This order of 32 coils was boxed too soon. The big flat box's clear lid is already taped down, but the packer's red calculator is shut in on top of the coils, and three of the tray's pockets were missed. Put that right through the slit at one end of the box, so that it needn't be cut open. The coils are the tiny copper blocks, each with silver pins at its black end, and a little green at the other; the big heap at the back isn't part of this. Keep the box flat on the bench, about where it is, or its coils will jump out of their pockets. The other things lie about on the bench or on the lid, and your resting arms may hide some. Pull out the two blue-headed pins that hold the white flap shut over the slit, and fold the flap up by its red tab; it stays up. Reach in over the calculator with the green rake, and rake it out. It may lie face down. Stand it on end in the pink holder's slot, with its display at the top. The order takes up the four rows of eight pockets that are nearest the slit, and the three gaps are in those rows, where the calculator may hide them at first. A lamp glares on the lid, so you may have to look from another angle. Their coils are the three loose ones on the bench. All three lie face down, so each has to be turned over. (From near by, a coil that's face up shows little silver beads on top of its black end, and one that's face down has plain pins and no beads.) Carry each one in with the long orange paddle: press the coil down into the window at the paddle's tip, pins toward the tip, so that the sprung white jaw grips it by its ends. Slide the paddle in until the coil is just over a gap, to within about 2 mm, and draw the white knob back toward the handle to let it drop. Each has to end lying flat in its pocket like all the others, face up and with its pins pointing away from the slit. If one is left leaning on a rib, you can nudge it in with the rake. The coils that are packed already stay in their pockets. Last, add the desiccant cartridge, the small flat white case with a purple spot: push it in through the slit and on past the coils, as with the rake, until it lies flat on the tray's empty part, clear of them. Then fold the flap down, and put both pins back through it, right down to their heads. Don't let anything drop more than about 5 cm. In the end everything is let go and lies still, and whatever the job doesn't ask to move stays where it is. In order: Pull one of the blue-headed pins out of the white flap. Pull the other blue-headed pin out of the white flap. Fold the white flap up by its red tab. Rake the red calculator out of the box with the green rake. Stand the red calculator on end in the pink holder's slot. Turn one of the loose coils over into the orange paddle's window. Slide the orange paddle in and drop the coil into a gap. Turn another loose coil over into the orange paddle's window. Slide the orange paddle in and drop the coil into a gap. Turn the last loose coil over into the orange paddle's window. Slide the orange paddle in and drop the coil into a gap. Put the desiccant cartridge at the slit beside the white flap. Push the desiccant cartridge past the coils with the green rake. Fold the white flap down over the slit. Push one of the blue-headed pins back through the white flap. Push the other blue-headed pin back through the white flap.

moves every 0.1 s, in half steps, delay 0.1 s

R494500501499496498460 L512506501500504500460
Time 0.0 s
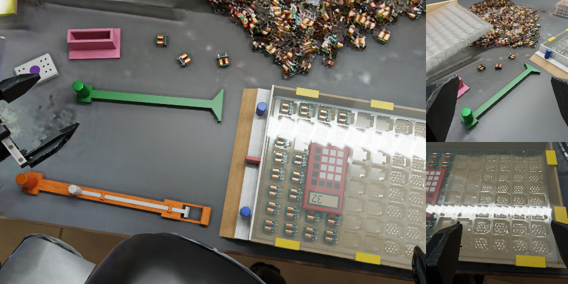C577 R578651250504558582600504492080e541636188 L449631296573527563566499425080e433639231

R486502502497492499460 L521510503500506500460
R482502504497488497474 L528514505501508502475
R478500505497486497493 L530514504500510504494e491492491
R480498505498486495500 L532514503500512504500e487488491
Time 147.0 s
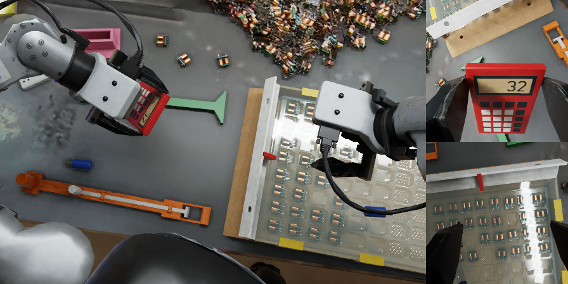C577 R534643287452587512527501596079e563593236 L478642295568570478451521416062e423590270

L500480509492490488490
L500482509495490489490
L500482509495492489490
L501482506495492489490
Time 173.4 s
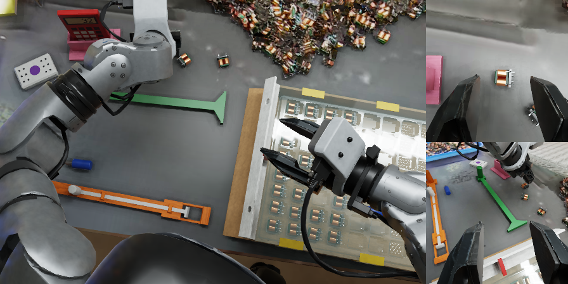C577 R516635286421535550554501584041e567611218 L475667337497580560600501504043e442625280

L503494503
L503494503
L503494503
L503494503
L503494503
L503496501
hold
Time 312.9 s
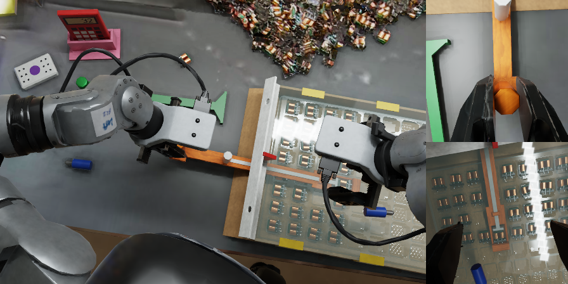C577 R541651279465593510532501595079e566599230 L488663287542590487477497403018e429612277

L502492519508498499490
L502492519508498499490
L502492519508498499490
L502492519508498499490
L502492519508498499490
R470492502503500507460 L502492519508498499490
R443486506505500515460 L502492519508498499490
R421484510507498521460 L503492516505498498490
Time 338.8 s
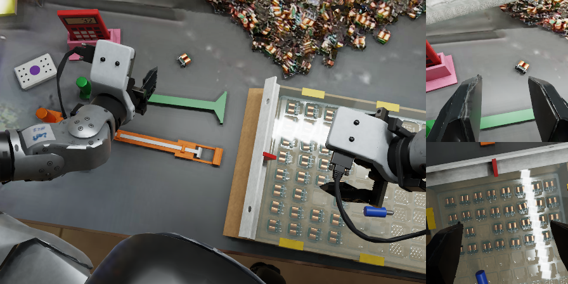C577 R537643280453587515532501595079e567599227 L472654319527555579596495472040e421606268

L510522507484470507500
L507524506484474507500
L501522511486472508500
L505520511485468507500
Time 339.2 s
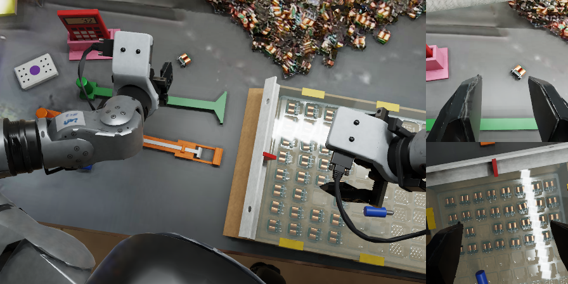C577 R537643280453587515532501595079e567599227 L476655321513561578599494488040e426615272

L507518510486472504500
L503518512487470506500
L502520514487470506500
L507516515488472503500
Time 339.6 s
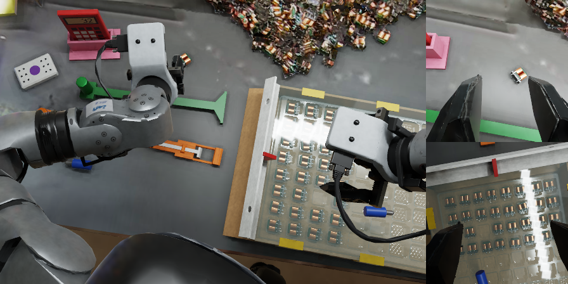C577 R537643280453587515532501595079e567599227 L479657323500567575600493506040e433622276

L501516513489472505500e544532509
L503516512489474505500e545530506
L503510516491476504500
L498504521495478504500
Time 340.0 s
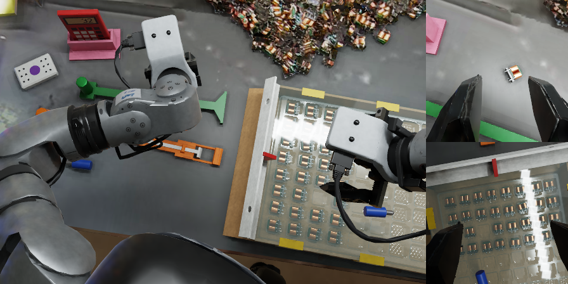C577 R537643280453587515532501595079e567599227 L482661324489573568597495522040e442627278

L500508513495482504500
L501508511495482502500
L503510507495484502500
L502516504493484503500
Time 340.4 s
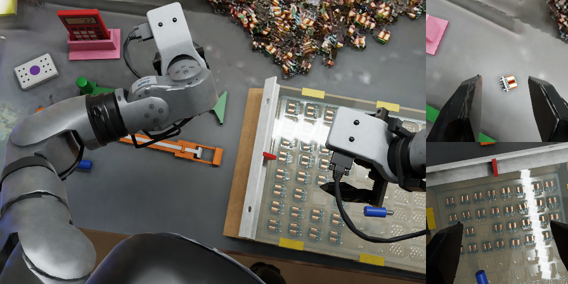C577 R537643280453587515532501595079e567599227 L483661327481574564594496533040e447626281

L499516503493486503500
L499514503495488502500
L499510503496490502500
L502506505498490501500
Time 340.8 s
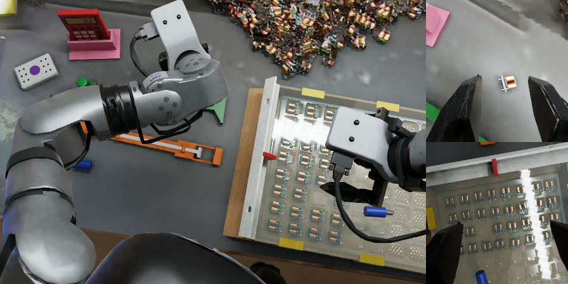C577 R537643280453587515532501595079e567599227 L484663328476577559592498540040e451623284

L502506505496490502500
L501508506496490502500
L501506508496488502500
L502504510496488502500
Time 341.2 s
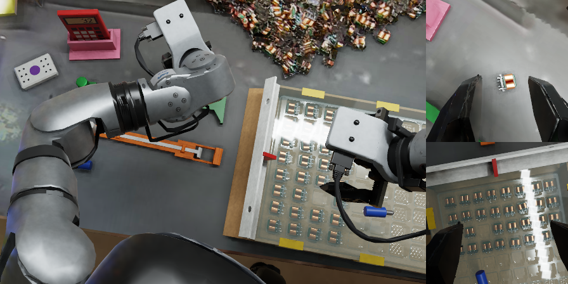C577 R537643280453587515532501595079e567599227 L484665328472578556589499545040e454623284

L502502510496488502500
L501504511498488501500
L500500509501492502500
L499498507
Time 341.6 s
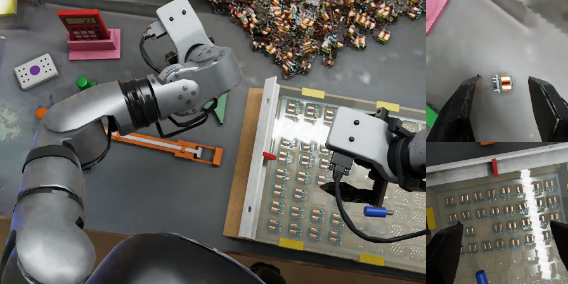C577 R537643280453587515532501595079e567599227 L485667329469580552586500551040e457624284

L500494504
L502496504
L503496503
L502496504
L502496504
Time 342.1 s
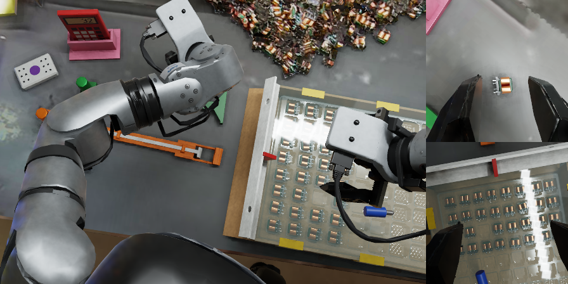C577 R537643280453587515532501595079e567599227 L485667330468580552585500553040e458624285

L502496504
L502494504
L502494504
L502494504
L502496504
L502494504
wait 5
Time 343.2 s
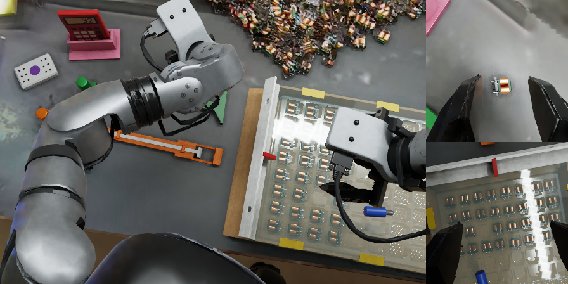C577 R537643280453587515532501595079e567599227 L485666330468579552585500552040e458624285

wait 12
L499508498
L499516498500498500500
L498520496498496501500
L498524495498494501500
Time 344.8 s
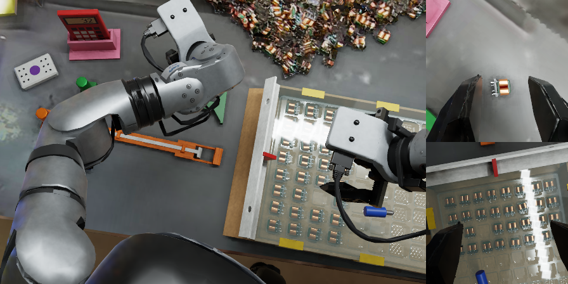C577 R537643280453587515532501595079e567599227 L485667330468579553585500553040e458624284

L494522496e510528482
L496522495498496501500e508532479
L493516499
L493506503
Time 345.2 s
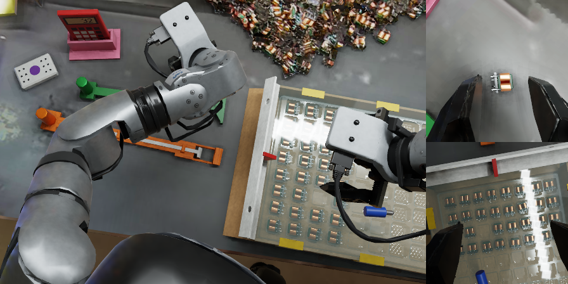C577 R537643280453587515532501595079e567599227 L485670330467579551584500554040e460628282

L495512498498496501500
L498516495
L498518495497494499500e511518486
L498518496e512520483
